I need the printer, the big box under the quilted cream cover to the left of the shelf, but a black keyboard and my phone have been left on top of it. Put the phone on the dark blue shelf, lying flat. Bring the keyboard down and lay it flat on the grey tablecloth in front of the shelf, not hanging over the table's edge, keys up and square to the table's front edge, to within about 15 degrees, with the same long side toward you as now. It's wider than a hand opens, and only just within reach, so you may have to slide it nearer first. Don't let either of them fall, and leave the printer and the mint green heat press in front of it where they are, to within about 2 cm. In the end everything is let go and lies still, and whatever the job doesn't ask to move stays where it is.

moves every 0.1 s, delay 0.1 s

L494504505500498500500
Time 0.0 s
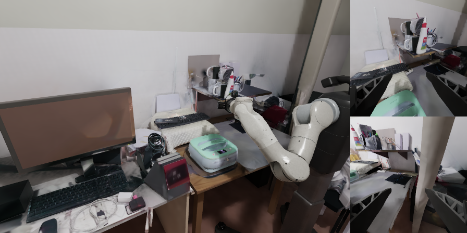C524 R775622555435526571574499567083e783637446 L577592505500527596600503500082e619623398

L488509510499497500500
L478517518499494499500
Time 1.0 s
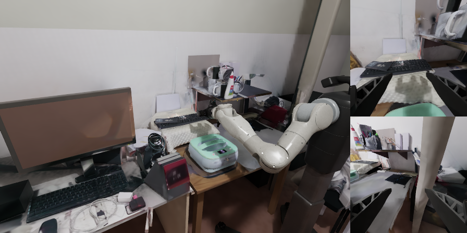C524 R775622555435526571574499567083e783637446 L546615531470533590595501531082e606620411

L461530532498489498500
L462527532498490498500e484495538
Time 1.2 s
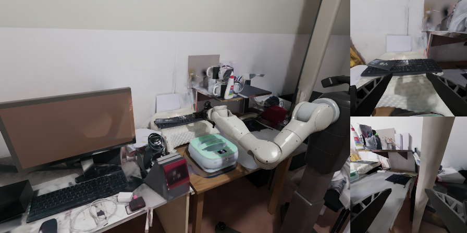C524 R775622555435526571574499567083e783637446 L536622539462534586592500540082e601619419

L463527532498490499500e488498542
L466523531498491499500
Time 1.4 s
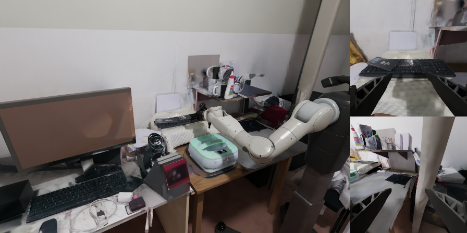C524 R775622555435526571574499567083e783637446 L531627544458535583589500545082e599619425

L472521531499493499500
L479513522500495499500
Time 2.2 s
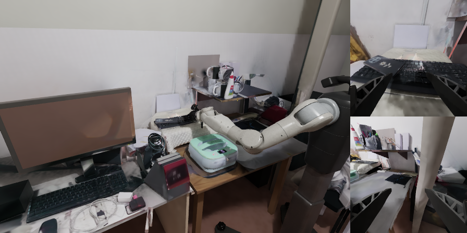C524 R775622555435526571574499567083e783637446 L519634556451538578585500553082e598619442

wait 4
L505499498498502504460
L511499497496503509460
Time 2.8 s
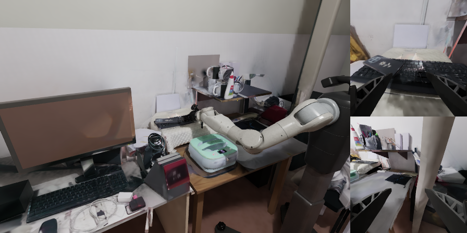C524 R775622555435526571574499567083e783637446 L520634555451537578585502552069e598619441

L520498495491505516467
L528497493488507521486
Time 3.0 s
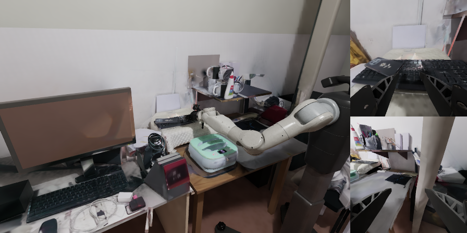C524 R775622555435526571574499567083e783637446 L522634555449537578586511551046e598618439

L533495493487509524495
L536497494486510525500
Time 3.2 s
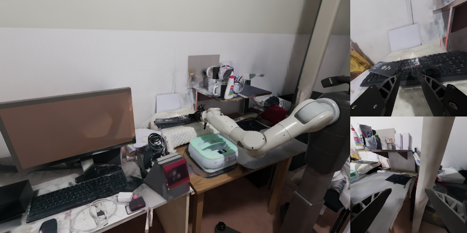C524 R775622555435526571574499567083e783637446 L527633553447535577585529544037e597617433

L539498496485509525500
L542499497485508525500
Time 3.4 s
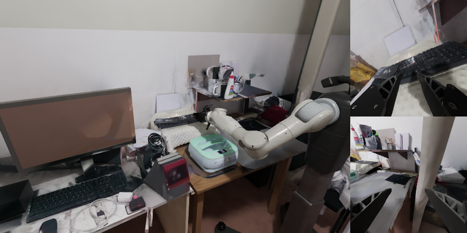C524 R775622555435526571574499567083e783637446 L536632551445533577578554532037e596613427

L547501500484508525500
L549503503483507524500
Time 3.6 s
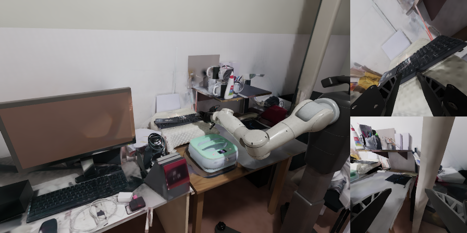C524 R775622555435526571574499567083e783637446 L545633551443532575567571521037e595611425

L552503506484506524500e499502507
L553502508485506524500
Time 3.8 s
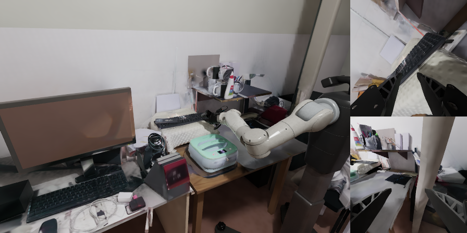C524 R775622555435526571574499567083e783637446 L554633551439531574553584509037e594610426

L556506516485505522500
L556506523486503522500
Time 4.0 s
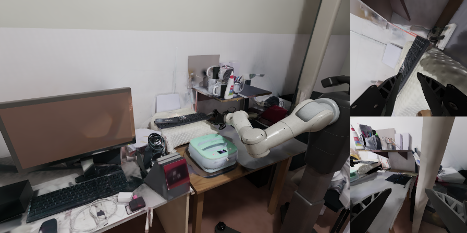C524 R775622555435526571574499567083e783637446 L565635554437529572538592497037e595613431

L551508533490501517500
L545513538491497515500e564576549
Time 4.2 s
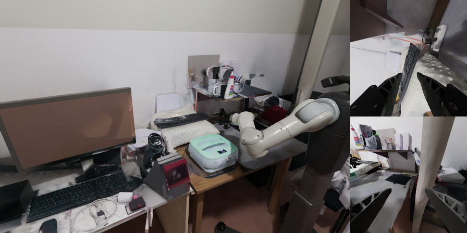C524 R775622555435526571574499567083e783637446 L573635558437526573529595492037e598618435

L532514540492494512500e560560554
L524515541493492510500e553543556
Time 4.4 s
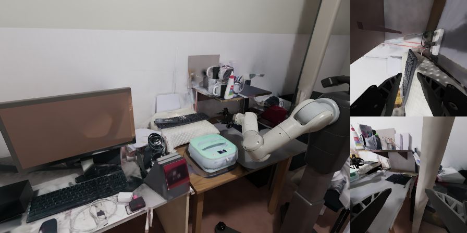C524 R775622555435526571574499567083e783637446 L579636564435524572522597488037e605628442

L511510536495494506500e541526547
L499508525498497501500e525512529
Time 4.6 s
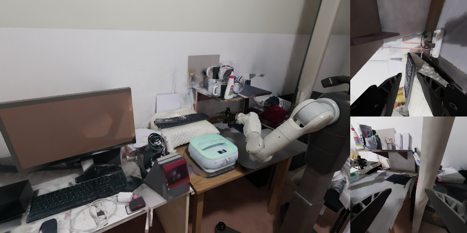C524 R775622555435526571574499567083e783637446 L583638572431522569517598485037e614635451

L491502509
L495500501
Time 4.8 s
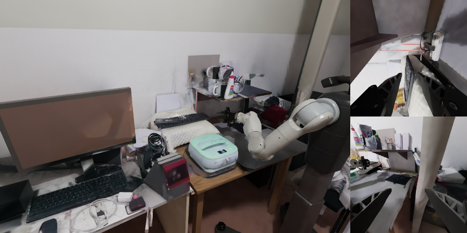C524 R775622555435526571574499567083e783637446 L582640576429523567517597485037e618637456

L498499500
hold
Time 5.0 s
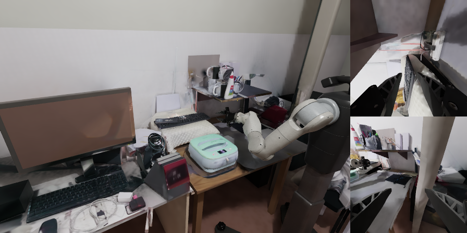C524 R775622555435526571574499567083e783637446 L582640576429523567517597485037e619637456

hold
L499498499
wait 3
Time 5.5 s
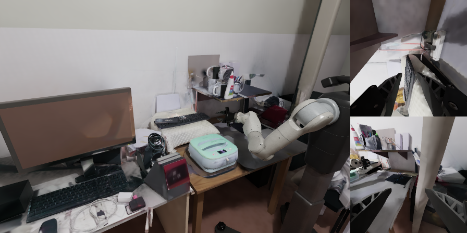C524 R775622555435526571574499567083e783637446 L582639576429522567516597485037e619638457

hold
L493504503502499503500
L487509506505498506500
L481518509506497507500e530515508
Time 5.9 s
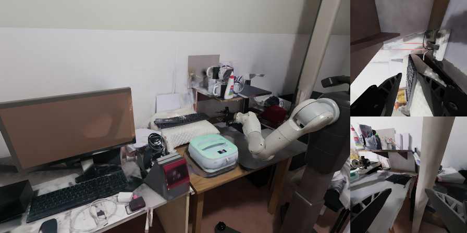C524 R775622555435526571574499567083e783637446 L580639577428517567513599489037e621639457

L477520510506496508500e534513514
L478519510504496506500
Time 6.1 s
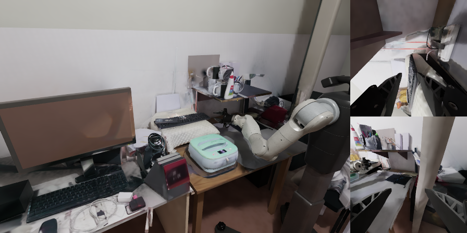C524 R775622555435526571574499567083e783637446 L575642580425507566505600496037e628641460

L480515510503498504500
L483506512502499502500
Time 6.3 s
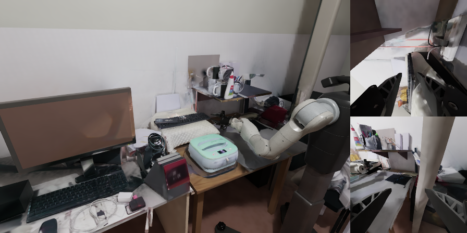C524 R775622555435526571574499567083e783637446 L572644582424503565502600498037e631642462

L484506511501499501500
L488502511
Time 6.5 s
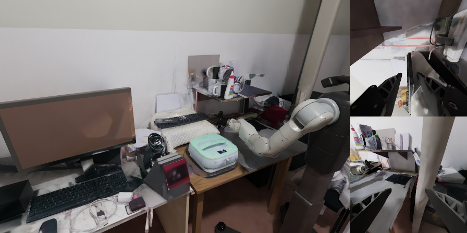C524 R775622555435526571574499567083e783637446 L568645585424500564500600500037e631641466

L489504508
L494501505
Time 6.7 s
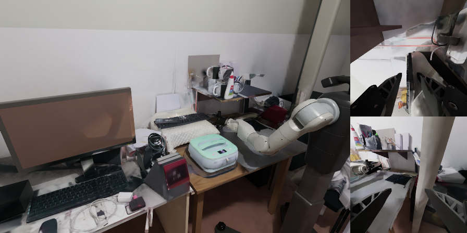C524 R775622555435526571574499567083e783637446 L566646586423500564500600500037e631640468

L498501502e505500504
Le505501502
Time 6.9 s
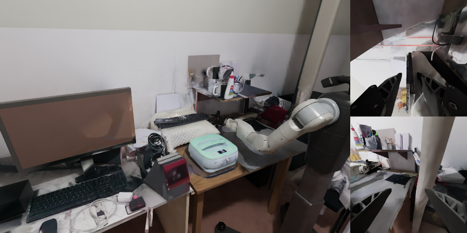C524 R775622555435526571574499567083e783637446 L565645587423500564500600500037e632639469

L501503500
L500503500
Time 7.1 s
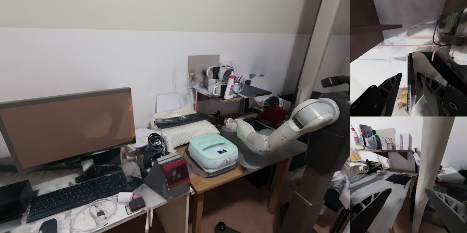C524 R775622555435526571574499567083e783637446 L565645587423500564500600500037e632639470

L500502500
hold
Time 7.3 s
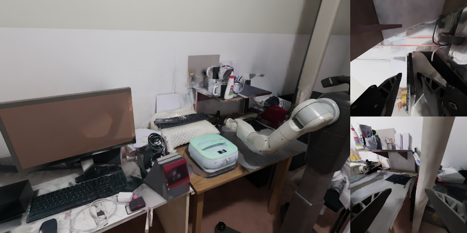C524 R775622555435526571574499567083e783637446 L565645587423500564501600500037e632639470

hold
hold
L501501500500500501463
